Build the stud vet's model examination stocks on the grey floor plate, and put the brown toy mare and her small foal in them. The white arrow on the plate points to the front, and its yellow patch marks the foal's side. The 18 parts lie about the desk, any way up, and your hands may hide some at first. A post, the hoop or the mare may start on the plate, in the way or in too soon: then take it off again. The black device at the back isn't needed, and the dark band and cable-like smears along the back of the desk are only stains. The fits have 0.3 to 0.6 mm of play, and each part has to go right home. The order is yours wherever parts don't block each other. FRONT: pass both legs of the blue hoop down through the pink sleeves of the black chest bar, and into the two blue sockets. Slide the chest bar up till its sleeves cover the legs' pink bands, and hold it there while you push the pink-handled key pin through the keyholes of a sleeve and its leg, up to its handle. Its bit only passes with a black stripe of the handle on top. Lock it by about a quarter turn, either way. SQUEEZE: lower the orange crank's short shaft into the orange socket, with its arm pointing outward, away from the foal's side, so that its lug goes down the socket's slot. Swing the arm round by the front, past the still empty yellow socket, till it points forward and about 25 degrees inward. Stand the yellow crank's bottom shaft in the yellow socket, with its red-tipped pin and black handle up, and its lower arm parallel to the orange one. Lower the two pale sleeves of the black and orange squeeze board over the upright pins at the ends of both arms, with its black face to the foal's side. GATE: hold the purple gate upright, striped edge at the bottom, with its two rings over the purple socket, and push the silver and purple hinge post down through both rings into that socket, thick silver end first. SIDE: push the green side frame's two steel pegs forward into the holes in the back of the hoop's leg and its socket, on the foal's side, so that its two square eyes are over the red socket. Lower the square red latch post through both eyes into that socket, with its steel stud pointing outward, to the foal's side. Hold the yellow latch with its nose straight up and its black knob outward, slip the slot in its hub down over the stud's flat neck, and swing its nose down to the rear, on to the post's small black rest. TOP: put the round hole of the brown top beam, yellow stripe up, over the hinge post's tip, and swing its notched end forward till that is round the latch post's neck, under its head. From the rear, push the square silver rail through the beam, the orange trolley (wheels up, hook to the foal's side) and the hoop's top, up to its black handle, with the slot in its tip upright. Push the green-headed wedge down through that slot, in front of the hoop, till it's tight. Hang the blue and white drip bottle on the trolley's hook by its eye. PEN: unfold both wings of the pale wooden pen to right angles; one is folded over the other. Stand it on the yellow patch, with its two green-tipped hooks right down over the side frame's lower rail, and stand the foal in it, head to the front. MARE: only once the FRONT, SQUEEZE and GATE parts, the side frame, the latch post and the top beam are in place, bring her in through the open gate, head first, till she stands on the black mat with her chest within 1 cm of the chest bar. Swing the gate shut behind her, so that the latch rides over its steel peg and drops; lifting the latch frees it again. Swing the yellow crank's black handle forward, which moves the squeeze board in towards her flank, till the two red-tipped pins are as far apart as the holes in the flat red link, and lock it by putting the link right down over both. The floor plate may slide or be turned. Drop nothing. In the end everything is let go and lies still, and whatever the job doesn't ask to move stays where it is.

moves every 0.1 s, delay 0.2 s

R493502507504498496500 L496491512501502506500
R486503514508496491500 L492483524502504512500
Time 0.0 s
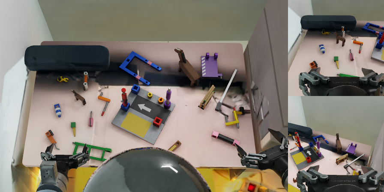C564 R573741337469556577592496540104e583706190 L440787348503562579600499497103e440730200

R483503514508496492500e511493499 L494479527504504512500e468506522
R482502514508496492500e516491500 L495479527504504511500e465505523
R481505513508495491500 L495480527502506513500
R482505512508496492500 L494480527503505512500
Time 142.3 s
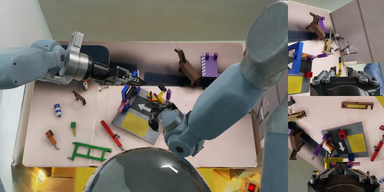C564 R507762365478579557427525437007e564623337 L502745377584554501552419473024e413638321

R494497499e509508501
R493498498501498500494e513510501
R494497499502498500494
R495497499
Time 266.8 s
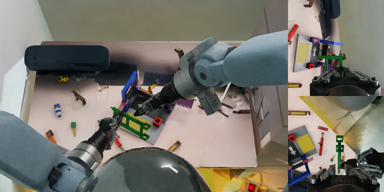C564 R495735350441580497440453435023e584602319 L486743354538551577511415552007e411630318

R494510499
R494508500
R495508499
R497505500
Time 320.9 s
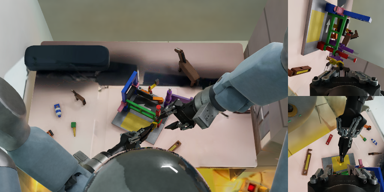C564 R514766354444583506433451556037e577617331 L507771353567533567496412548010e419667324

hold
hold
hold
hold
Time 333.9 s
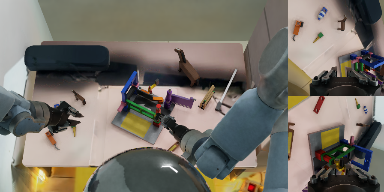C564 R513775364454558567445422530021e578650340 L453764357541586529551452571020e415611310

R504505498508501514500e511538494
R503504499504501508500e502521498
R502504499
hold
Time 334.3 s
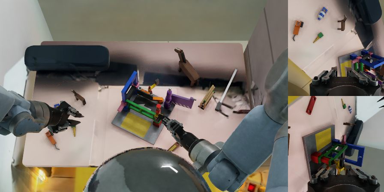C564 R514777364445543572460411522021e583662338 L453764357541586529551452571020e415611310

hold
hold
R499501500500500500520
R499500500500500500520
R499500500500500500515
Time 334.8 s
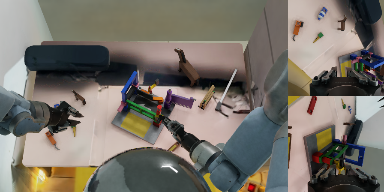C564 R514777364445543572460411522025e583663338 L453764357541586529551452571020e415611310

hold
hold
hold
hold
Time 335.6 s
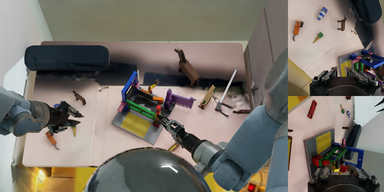C564 R514775360436544564461411522040e582657338 L453764357541586529551452571020e415611310

R508495488489495494494
R505498491488502489500
R498495490487503488500e490459497
R498496488487503488500e491461495
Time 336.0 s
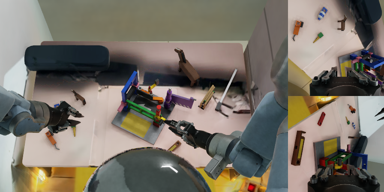C564 R519774356437559551451419533034e579643338 L453764357541586529551452571020e415611310

R497495491488504489500
R497497489487503490500
R496496490487503490500
R497496491488503489500
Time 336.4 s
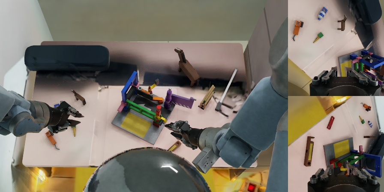C564 R520775351453578541440438550034e573628337 L453764357541586529551452571020e415611310

R496496491488502489500e494478492
R498498491488502488500e499483493
R497502495488504489500
R496508495488503489500
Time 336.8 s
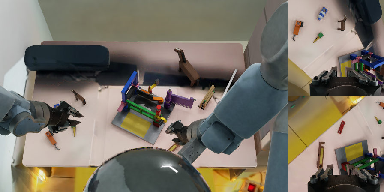C564 R521775346471592526432461563034e567620335 L453764357541586529551452571020e415611310

R497518496489503490500e492515508
R497523496490503491500e500526511
R498520496493503494500
R497516499495502496500
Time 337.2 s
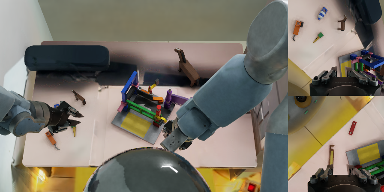C564 R521782342489599510431485571034e563622336 L453764357541586529551452571020e415611310

R499515498496501496500e505522507
R498514499497501496500e512523506
R498511498497502498500
R498509499497501499500
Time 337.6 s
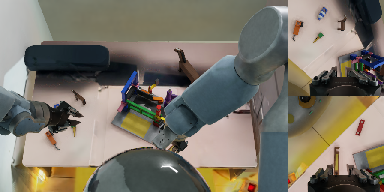C564 R521787341496600505431493572034e562629339 L453764357541586529551452571020e415611310

R500507500498501498500
R499506500498501498500e509514502
R499506499e513515502
R499507499498501499500
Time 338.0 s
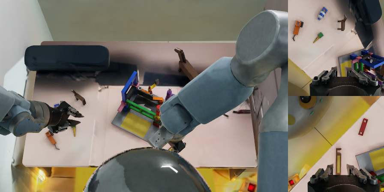C564 R521790341499600502431498573034e563634340 L453764357541586529551452571020e415611310

R499506498
R498503501e504507501
Re507505500
hold
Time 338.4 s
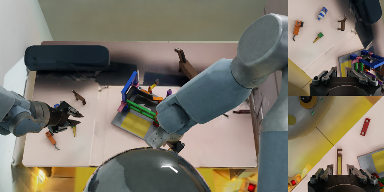C564 R521792340500600500432500573034e565638341 L453764357541586529551452571020e415611310

hold
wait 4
R500509500
R500516500
R500516499
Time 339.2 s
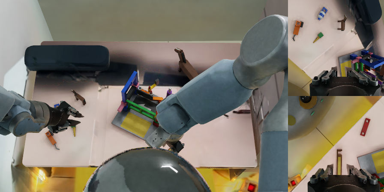C564 R520794341500600500432500574034e566640341 L453764357541586529551452571020e415611310

R501513500e505516501
R501511500e507515501
R499509499
R499507500
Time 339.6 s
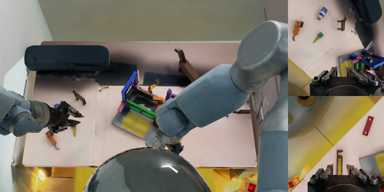C564 R521799341500600500432500573034e566645342 L453764357541586529551452571020e415611310

R499504500
R499504500
R499506500e504509500
R499507500e505510500
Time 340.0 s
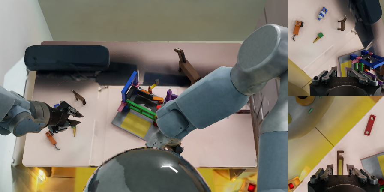C564 R521802340500600500432500573034e567648342 L453764357541586529551452571020e415611310

R499505499
R499503500
R500502501499500500467
R500501500499500500467
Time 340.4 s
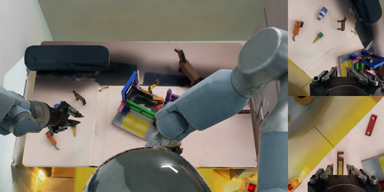C564 R521803340500600500432500574034e568650342 L453764357541586529551452571020e415611310

R499500501500500500478
R499500500500500500485
R499500500500500500485
R499500500500500500485
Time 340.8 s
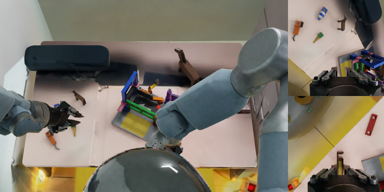C564 R521804340500600499432501574016e568649342 L453764357541586529551452571020e415611310

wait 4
R500486500
R500472500
R499463504501499500490
R499462505501497500490
R499454508500495501490
R500448511500494501490
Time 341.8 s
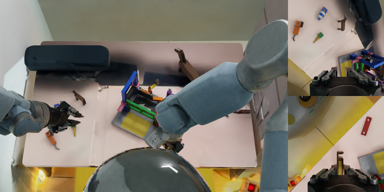C564 R521791341501600500431501572016e570639340 L453764357541586529551452571020e415611310

R500445514501493500490
R499446513501493500490
R499451519501490501490e511466483
R500456525500487501490e509473484
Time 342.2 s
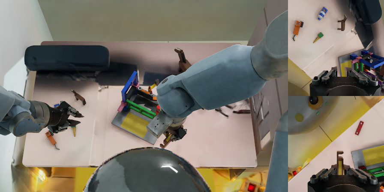C564 R520770346501600499425501566016e573624335 L453764357541586529551452571020e415611310

R500474531500485500490
R500490538502483500490
R501500534501484500490
R503503528500487500490
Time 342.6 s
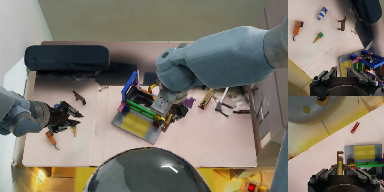C564 R519759357500600499411500546016e574616332 L453764357541586529551452571020e415611310

R503504522500489499490
R503505518501492499490e501511505
R502505514500494500490e504512504
R500504510499495501490
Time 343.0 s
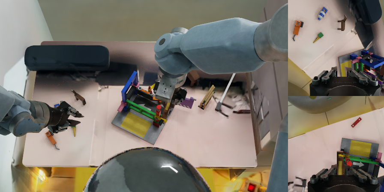C564 R519760366501600500405501530016e571619334 L453764357541586529551452571020e415611310

R501503510500496500490
R500503508501497500490
R499503506501497500490
R500502505500496500490e505508502
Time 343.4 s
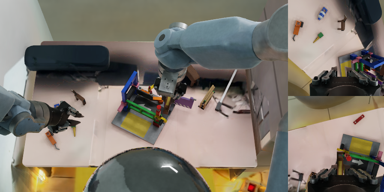C564 R519762370500600500403500524016e572622335 L453764357541586529551452571020e415611310

R501502506500496500490e506509502
R500502505
R500501503
hold
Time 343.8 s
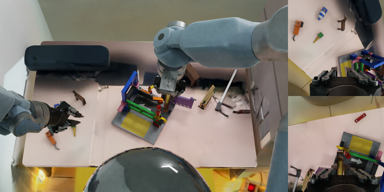C564 R519763372500600500402500520016e572624336 L453764357541586529551452571020e415611310

hold
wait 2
R501503500
R501505500
R501505500500501500490
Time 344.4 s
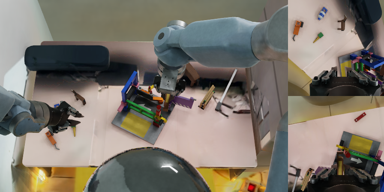C564 R519763372500600500402500520016e572625336 L453764357541586529551452571020e415611310

R501502501
hold
hold
hold
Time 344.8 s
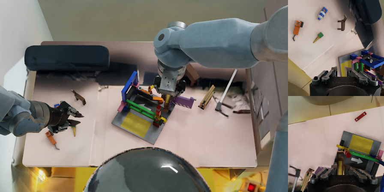C564 R519764373500600500402500521016e572625336 L453764357541586529551452571020e415611310

hold
R501502500
R501503500
R500503500
R500503500
R501503500
R501503500e506506501
R501505500e506508501
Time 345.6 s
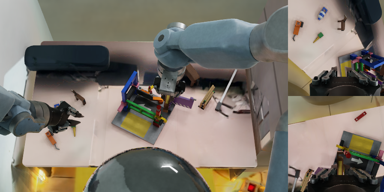C564 R519765373500600500402500521016e572626337 L453764357541586529551452571020e415611310

R500506500
R500506500
R500506501
R500504501
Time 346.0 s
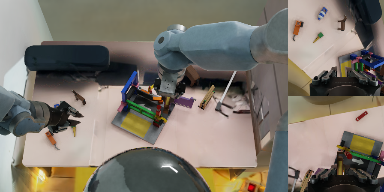C564 R520768372500600500402500521016e573629337 L453764357541586529551452571020e415611310

R500505500
R500506500
R500507500e504508501
R501506501e505509501
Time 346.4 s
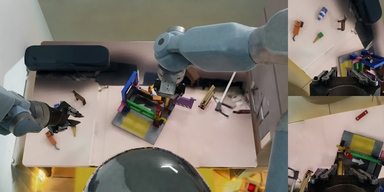C564 R519769372500600500402500521016e573630338 L453764357541586529551452571020e415611310

R500504500
R501502500
R501502499
R501502499
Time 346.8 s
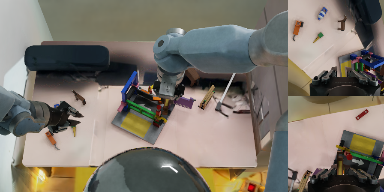C564 R519771373500600500402500520016e574632338 L453764357541586529551452571020e415611310

R502502499
R502502499
R502502499
R502502499
R502502499
R499501499500504500490
R497500499500508500490
R496500499500509500490
R496501500500509500490
R495501501500509500490
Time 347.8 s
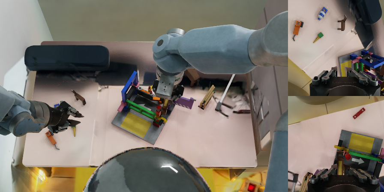C564 R518771373500600501405500531016e573633338 L453764357541586529551452571020e415611310

R495500501500509500490
R496500501500509500490
R496500501500509500490e504507501
R495501502500509501490e504508501
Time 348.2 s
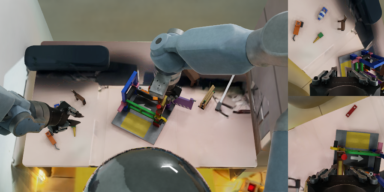C564 R517771373500600500409500542016e573634339 L453764357541586529551452571020e415611310

R495501502500509501490
R498501502500505500490
hold
hold
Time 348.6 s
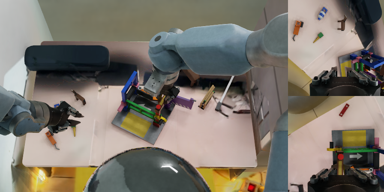C564 R516771374501600500414500552016e574635339 L453764357541586529551452571020e415611310

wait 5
R498501500500500501514
R498501500500500501512
R499500500500500501510
hold
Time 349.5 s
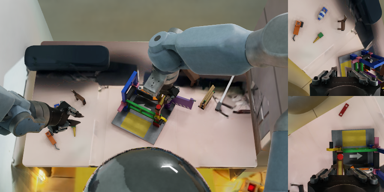C564 R515771374500600500414500552025e574636339 L453764357541586529551452571020e415611310

hold
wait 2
R499485500
R499470500
R506467503499494499517
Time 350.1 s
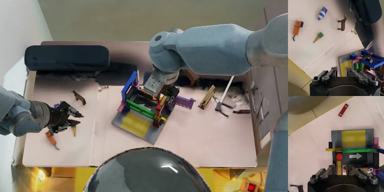C564 R516769373500600500415500552027e575634338 L453764357541586529551452571020e415611310

R514473504498488497517
R523483509498485495512
R526489514498483495500
R528496521499482494500
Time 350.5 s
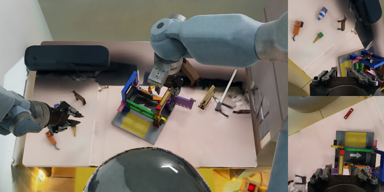C564 R519758375503600498407504538043e576628336 L453764357541586529551452571020e415611310

R528499526501482493500
R525505529502485493500
R522510529502487493500
R517510524502490494500
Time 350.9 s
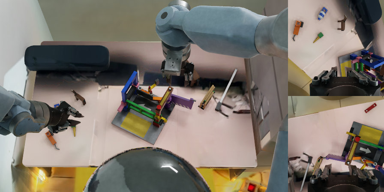C564 R530757385512599501401512512043e574628337 L453764357541586529551452571020e415611310

R516510524502490495500
R518512528503489495500e496516505
R519514529503490495500e497518506
R516516526503489497500
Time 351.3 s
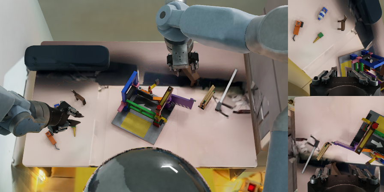C564 R537762398520598508402521494043e571633339 L453764357541586529551452571020e415611310

R517517527503487497500
R517517521502489497500
R517521516502487501500
R515523512501485505500
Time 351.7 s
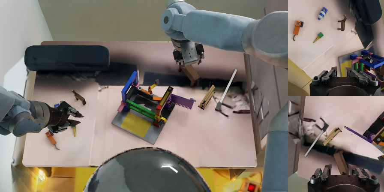C564 R542767408521596515405524480043e571639340 L453764357541586529551452571020e415611310

R514517503499492504500e505502499
R509515496499493505500e503496499
R506513497500490507500
R510515493498492507500
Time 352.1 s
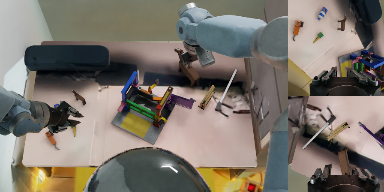C564 R545774411510598519408517463043e575642340 L453764357541586529551452571020e415611310

R506510494498496504500
R503508495499497503500e494495501
R503507496500496504500e492493501
R506507496499496503500
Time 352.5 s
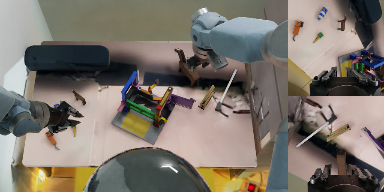C564 R547779408499599517411507455043e578642339 L453764357541586529551452571020e415611310

R505506497499497502500
R504506498500497502500
R504507496500497503500e496498501
R504507495499497503500e494498502
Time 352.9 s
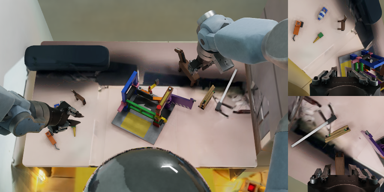C564 R547781408495599516413504450043e577641339 L453764357541586529551452571020e415611310

R505505497
R503501501
hold
hold
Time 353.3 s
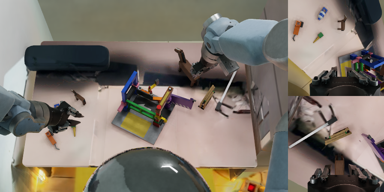C564 R549783406492599515414501448043e576641339 L453764357541586529551452571020e415611310

hold
R500510501500498501500
R498517502500497501500
R500517501
R500513502
R500511503e490508504
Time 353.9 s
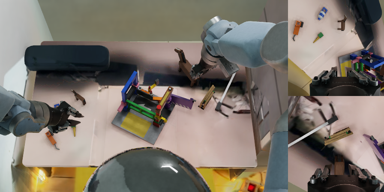C564 R548788406490598514416500446043e575644340 L453764357541586529551452571020e415611310

R499510502e490507503
R500508502
R501504501
R500504501
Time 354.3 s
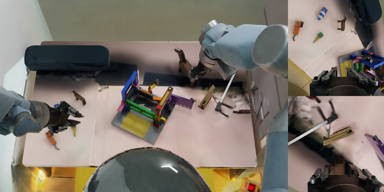C564 R548791407491598515416500446043e573647341 L453764357541586529551452571020e415611310

R500505502
R499507501
R499506501
R499504501
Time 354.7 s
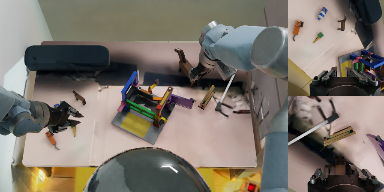C564 R548793408491598515416500446043e572649341 L453764357541586529551452571020e415611310

R499502501500500500460
R499501501500499500460
R499500500500500500468
R500500500500500500473
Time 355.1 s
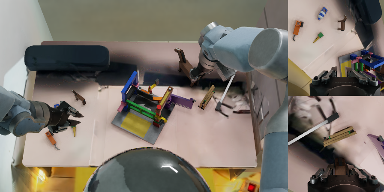C564 R548794408491598515416500445028e572650341 L453764357541586529551452571020e415611310

R500500500500500500473
R500500500500500500473
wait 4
R500485500
R501471499
R506462493498499500490
R510463482495499500490
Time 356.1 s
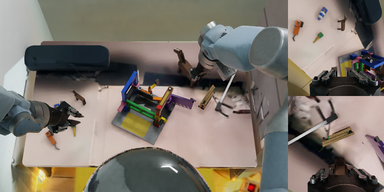C564 R547789407490599514416500445028e573645340 L453764357541586529551452571020e415611310

R513461471492498500490
R514458466491497500490e501455487
R512457463493496499490e495451485
R511459460494495497490
